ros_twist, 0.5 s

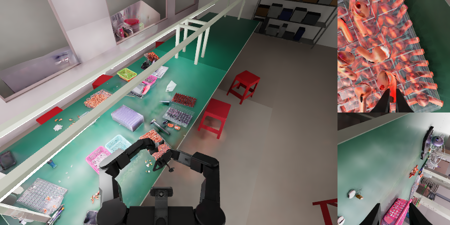R 360 70 84, -55 68 -49, -50 20 84, 28. L 527 69 54, 12 -33 -94, -94 -33 -1, 6. Camera -76 -22 1215, 66 -1 -75, 1 -100 1

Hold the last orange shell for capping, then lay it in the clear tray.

right_twist: {linear: {x: 0.000, y: 0.000, z: 0.000}, angular: {x: 0.00, y: 0.00, z: 0.00}}
right_gripper: {position: 0.028}
left_twist: {linear: {x: 0.000, y: 0.000, z: -0.001}, angular: {x: 0.00, y: 0.00, z: 0.00}}
left_gripper: {position: 0.000}
